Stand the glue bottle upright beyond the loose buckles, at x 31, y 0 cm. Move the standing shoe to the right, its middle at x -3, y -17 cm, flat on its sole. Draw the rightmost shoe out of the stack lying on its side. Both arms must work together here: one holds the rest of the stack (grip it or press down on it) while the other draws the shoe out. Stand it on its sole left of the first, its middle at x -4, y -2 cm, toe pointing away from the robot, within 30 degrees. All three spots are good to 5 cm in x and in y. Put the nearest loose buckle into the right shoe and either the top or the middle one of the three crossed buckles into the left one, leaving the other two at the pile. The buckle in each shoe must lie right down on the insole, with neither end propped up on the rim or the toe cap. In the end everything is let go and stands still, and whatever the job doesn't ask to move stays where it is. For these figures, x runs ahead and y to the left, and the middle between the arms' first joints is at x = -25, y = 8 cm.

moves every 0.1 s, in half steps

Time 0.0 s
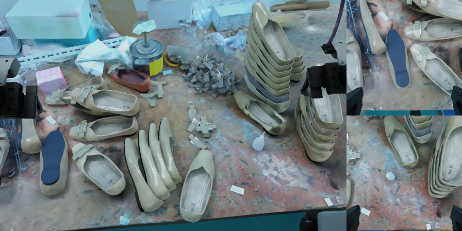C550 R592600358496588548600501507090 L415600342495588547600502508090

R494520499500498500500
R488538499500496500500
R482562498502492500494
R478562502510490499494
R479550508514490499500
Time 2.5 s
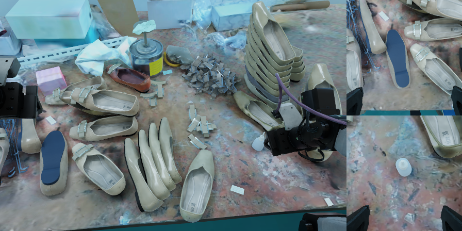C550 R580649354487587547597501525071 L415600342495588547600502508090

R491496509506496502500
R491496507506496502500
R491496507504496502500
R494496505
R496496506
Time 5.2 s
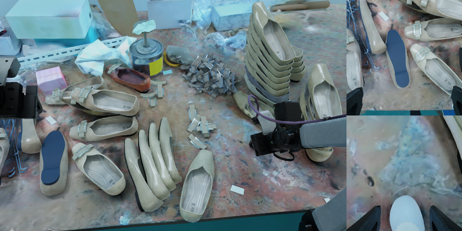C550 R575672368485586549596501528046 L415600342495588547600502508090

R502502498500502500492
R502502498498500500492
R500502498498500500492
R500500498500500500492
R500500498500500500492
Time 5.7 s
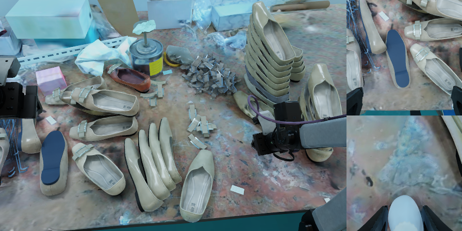C550 R575673368486586549596500527032 L415600342495588547600502508090

R500500498500500500492
R500500498500500500492
R500500498500500500495
R500500498500500500495
R500486498500500500506
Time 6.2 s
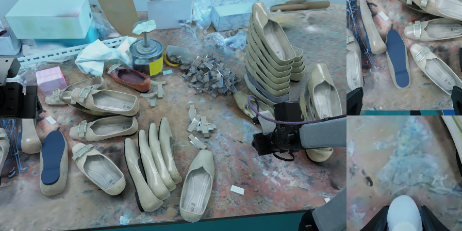C550 R575673368486586549596500527030 L415600342495588547600502508090

R500472498
R500450498
R500430504
R499426510
R499432512
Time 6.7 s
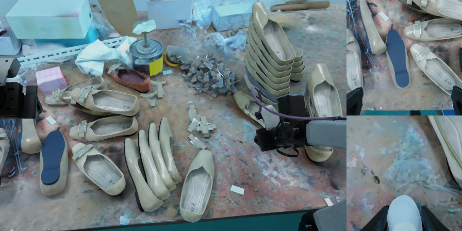C550 R575664368486586549596500527030 L415600342495588547600502508090

R500458504
R500478500
R500484502
R499482508
R499480512
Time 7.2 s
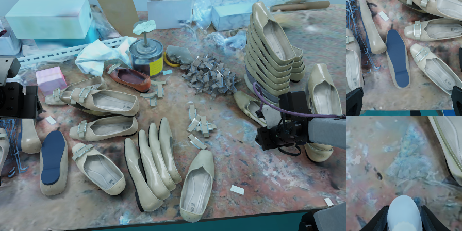C550 R575663366486587547596501527030 L415600342495588547600502508090

R499478514
R499480514
R499484510
R500492504
hold
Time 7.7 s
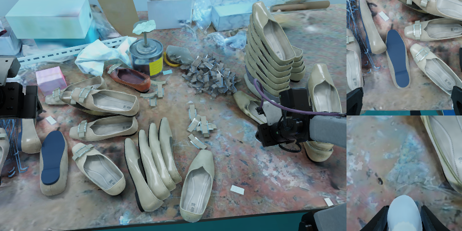C550 R575660368486586549596500527030 L415600342495588547600502508090

hold
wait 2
R483494517500498500500
R465490533
R446486550500496500500
R439496553496496500500
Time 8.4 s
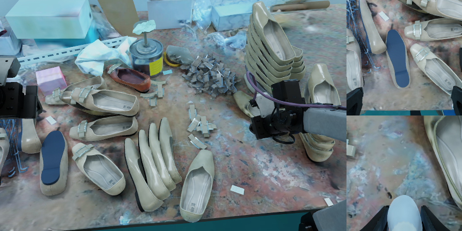C550 R568656374484585551595500531030 L415600342495588547600502508090

R442502551494498499500
R463508531492500499500
R465510531492500499500
R459512535492500497500
R442514547492498497500
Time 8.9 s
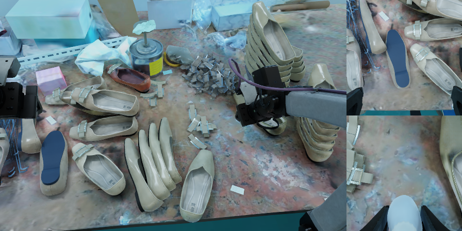C550 R558653384482585550594501534030 L415600342495588547600502508090

R453516538494498498500
R455518536494500498500
R456522540492500497500
R443524551492498497500
R455524538494498498500
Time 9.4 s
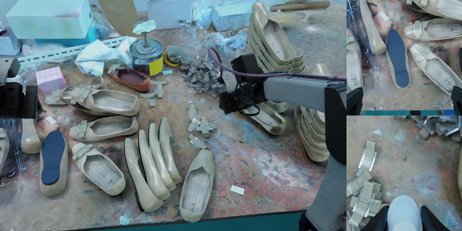C550 R546652395480584550593501537030 L415600342495588547600502508090

R455528534492498495500
R455532538492498495500
R443534551492496495500
R455536536492498495500
R457538535492498495500
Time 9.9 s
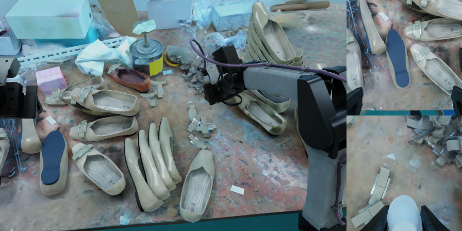C550 R535653405478584549592501540030 L415600342495588547600502508090

R455540536492498495500
R444540549492496495500
R455542536492498495500
R455546532490498495500
R455550534490498495500
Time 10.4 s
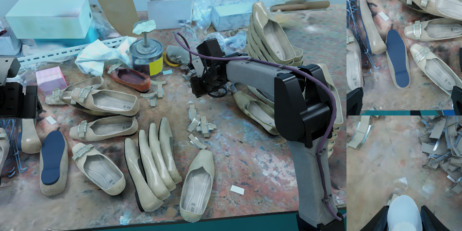C550 R525654414477584549591501542030 L415600342495588547600502508090

R450550544492496495500
R455564534491496493500
R464576523489496493500
R481572508489498493500
R494576499489500493500
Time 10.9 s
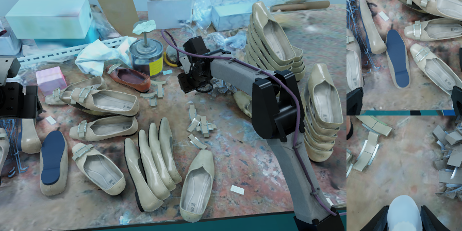C550 R515658423475584548590501545030 L415600342495588547600502508090

R501574494491500493500
R500570498494502496500
R500564500494502496500
R498564500
R500568498494500496500
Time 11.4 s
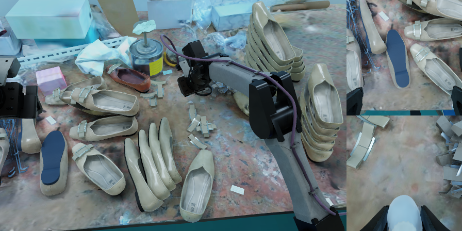C550 R515663423476586546590501544030 L415600342495588547600502508090

R500568498
R500566498
R500568496
R502572494
R503570492494500496500
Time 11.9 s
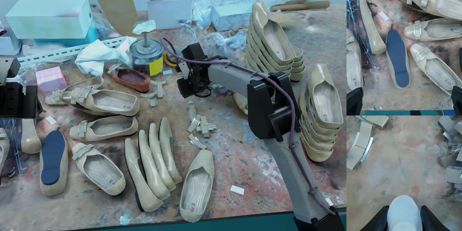C550 R515665424476585547590501544030 L415600342495588547600502508090

R503566492494500496500
R503560492494500496500
R503556492494500496500
R503556492494500496500
R503556490494500496500
